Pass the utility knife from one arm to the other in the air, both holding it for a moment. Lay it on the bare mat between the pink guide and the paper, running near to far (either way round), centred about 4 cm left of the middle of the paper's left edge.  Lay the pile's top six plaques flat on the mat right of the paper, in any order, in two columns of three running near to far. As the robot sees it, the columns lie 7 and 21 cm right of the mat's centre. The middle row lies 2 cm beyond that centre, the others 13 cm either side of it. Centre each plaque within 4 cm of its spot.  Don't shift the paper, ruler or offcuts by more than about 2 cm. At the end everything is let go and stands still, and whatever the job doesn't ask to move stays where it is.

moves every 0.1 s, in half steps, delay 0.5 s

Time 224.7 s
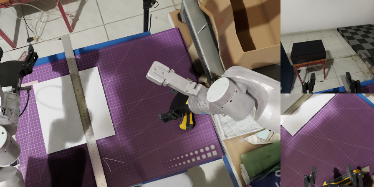C573 R521716311458588522546500589070e621656267 L421683336490525596599500510070e435710208

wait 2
R508506501500516500477
R516512502500530500477
R517518496498534500485
R519518496498534498500e502496498
R517518496498532500500e502494500
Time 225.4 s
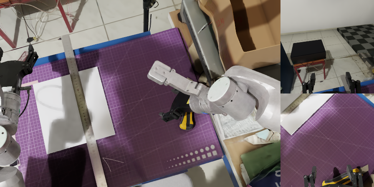C573 R521716311458588522547500588070e621656266 L421683336490525596599500510070e435710208

R518514500500532500500
R518514498500534498500
R517518494498534498500
R511518493498532502500
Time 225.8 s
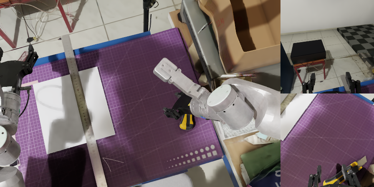C573 R524718312464588530565500576048e622657265 L421683336490525596599500510070e435710208

R511518493498532502500
R507514493498518500500
R503512492498516500500
R508512497498522500500e491498511
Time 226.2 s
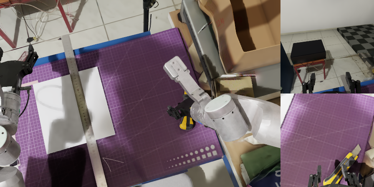C573 R529721312474588539582499557048e622657265 L421683336490525596599500510070e435710208

R505512492498520502500e493494513
R506506501502518500500
R506506501500518500500
R504508496498516500500
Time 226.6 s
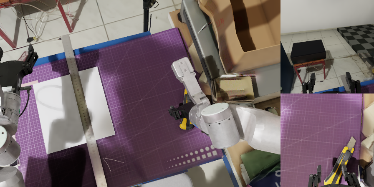C573 R532724312482589543592500540048e621660265 L421683336490525596599500510070e435710208

R504510496500514500500
R502508498500514500500e490490515
R504508496498514500500e492484519
R503500506502510500500
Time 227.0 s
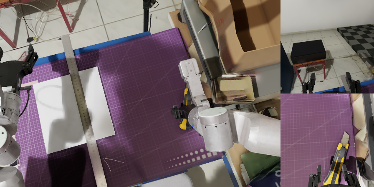C573 R534726312489589545597500525048e619660267 L421683336490525596599500510070e435710208

R502502504502510500500
R502504500500510500500e490476521
R502500504500508500500
R501498508
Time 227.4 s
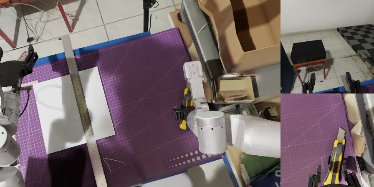C573 R535728311494589545599500513048e618660269 L421683336490525596599500510070e435710208

R502502504502506500500
R502504500500508500500e490478519
R502502502500508498500e488476521
R501496508502508498500
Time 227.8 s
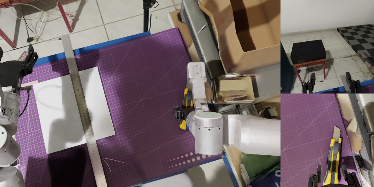C573 R537729311498589545600500505048e616657272 L421683336490525596599500510070e435710208

R500500504502508500500
R502502504502508500500
R502502502500508500500
R502502502500508500500
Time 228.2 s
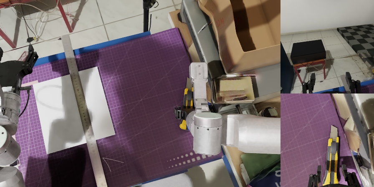C573 R538730311500590545600500500048e615654274 L421683336490525596599500510070e435710208

hold
hold
hold
hold
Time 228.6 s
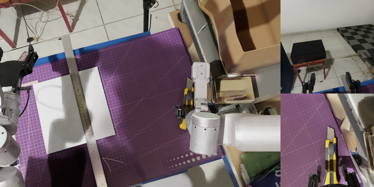C573 R538730311503589545600500493048e613652277 L421683336490525596599500510070e435710208

hold
R497516492e493500505
R495544473e480502516
R495550469500500500500e476502517
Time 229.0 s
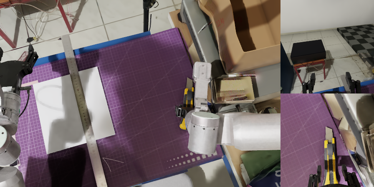C573 R539730311504589545600500491048e612650278 L421683336490525596599500510070e435710208

R498526482e485502510
R496504498
R496498504
hold
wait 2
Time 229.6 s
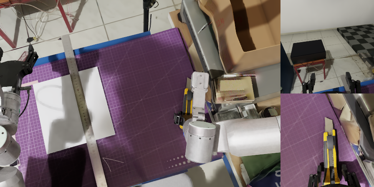C573 R538737307505589545599500490048e609650280 L421683336490525596599500510070e435710208

hold
R500500500500500500467
R500500500500500500467
R500500500500500500478
R500500500500500500485
R500500500500500500485
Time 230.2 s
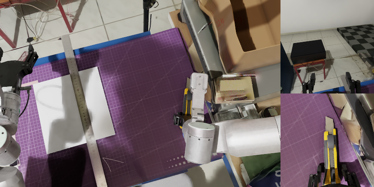C573 R538738307505589545599500490048e609650280 L421683336490525596599500510070e435710208

R500500500500500500485
R501490506
R500480514
R502472518
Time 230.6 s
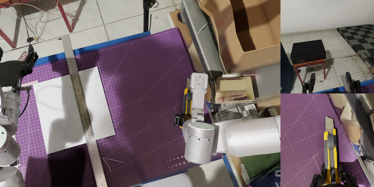C573 R538738307505589545599500490031e609650280 L421683336490525596599500510070e435710208

R504472519e502470504
R504478515e499470506
R503486512
R502496504
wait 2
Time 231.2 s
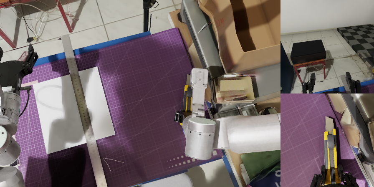C573 R538734309505590544600500490031e609649280 L421683336490525596599500510070e435710208

R490496501500486500490
R479490504500472500490
R485490504500478500490
R485490504502478500490
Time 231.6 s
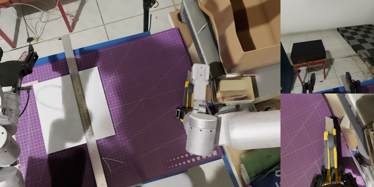C573 R538732311505589545599500490031e609645281 L421683336490525596599500510070e435710208

R477490506502468500490
R483492504500476500490e502478500
R485490506500478500490e502478500
R479486508502470498490
R485488508502478500490
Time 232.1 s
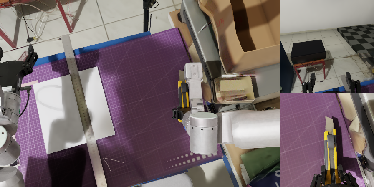C573 R534731311497589545600500506031e611643280 L421683336490525596599500510070e435710208

R485492508500478500490
R481490510500470500490
R485490508502478500490
R487490509502480500490
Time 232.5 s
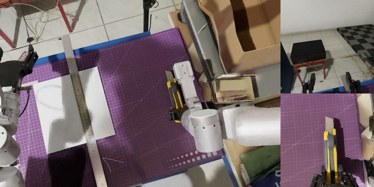C573 R530729311488589543596500527031e611640280 L421683336490525596599500510070e435710208

R479490506500470500490
R485490508502478498490
R485490510502478498490
R475490505500470500490
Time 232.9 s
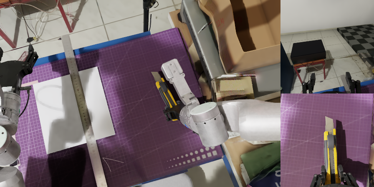C573 R525727312480589540589500545031e612638279 L421683336490525596599500510070e435710208

R483492508500478500490
R483490508502478500490
R477490506502470500490
R483492506500478500490
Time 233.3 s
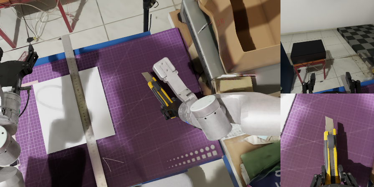C573 R522725313473589536580500560031e612636279 L421683336490525596599500510070e435710208

R483492506500478500490
R477488506502468500490
R483490506502476500490
R483492508500478500490
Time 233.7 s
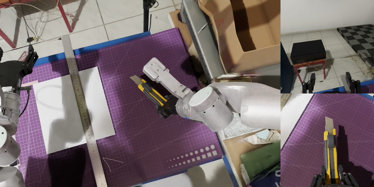C573 R517724313466589530566500575031e612634280 L421683336490525596599500510070e435710208

R475492505500470498490
R481492508502478498490
R481490506500476500490
R477490506500468500490
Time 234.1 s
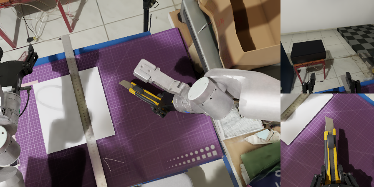C573 R513722314461589523550500586031e610633281 L421683336490525596599500510070e435710208

R483490510502478500490
R481490508502478500490
R475490505500470500490
R479492506500478500490
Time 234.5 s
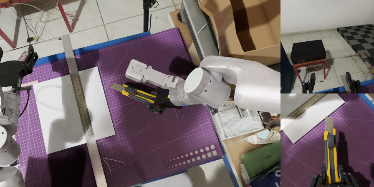C573 R509720314457589515534500594031e607631283 L421683336490525596599500510070e435710208

R481492508502478498490
R479492504502472500490
R479490508502476500490
R483494506500480498490
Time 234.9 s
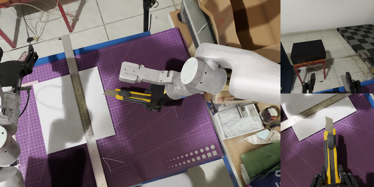C573 R505718315455589506514500599031e603628285 L421683336490525596599500510070e435710208

R483492506500478500490
R483492506502478500490
R485494506502484500490
R486496502500484500490
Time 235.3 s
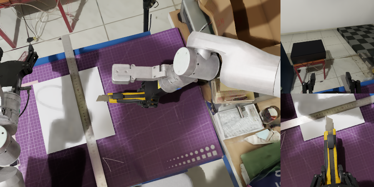C573 R501717315454589498496500600031e598625288 L421683336490525596599500510070e435710208

R488496503500484500490
R489496505502486500490
R490496503500488500490
R490496503500490500490
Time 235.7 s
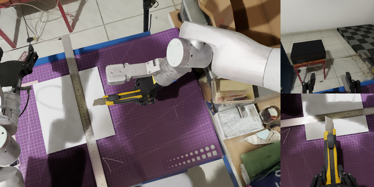C573 R498715316455589491481500598031e592624290 L421683336490525596599500510070e435710208

R492498503502490500490
R494498501500492498490
R494498501500494498490
R492498503502492500490
